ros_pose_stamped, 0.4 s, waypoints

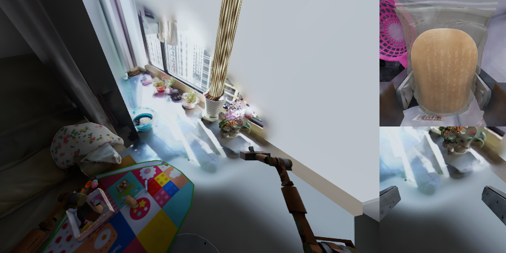R 684 -439 199, 67 -1 -75, -1 -100 1, 84. L 362 546 68, 0 0 -100, -58 -82 0, 40. Base. Camera 168 -1 995, 70 -3 -71, -2 -100 2
right_pose: {position: {x: 0.6843, y: -0.4395, z: 0.1989}, orientation: {x: 0.934, y: -0.001, z: 0.357, w: 0.004}}
right_gripper: {position: 0.0836}
left_pose: {position: {x: 0.3625, y: 0.5464, z: 0.0678}, orientation: {x: 0.953, y: -0.303, z: 0.000, w: 0.002}}
left_gripper: {position: 0.0400}
base: {forward: 0.0000, left: 0.0000, turn_left: 0.000}

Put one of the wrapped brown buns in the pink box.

right_pose: {position: {x: 0.6843, y: -0.4395, z: 0.1989}, orientation: {x: 0.934, y: -0.002, z: 0.357, w: 0.004}}
left_pose: {position: {x: 0.3620, y: 0.5462, z: 0.0559}, orientation: {x: 0.953, y: -0.303, z: 0.000, w: 0.002}}
left_gripper: {position: 0.0355}
base: {forward: 0.0000, left: 0.0000, turn_left: 0.001}
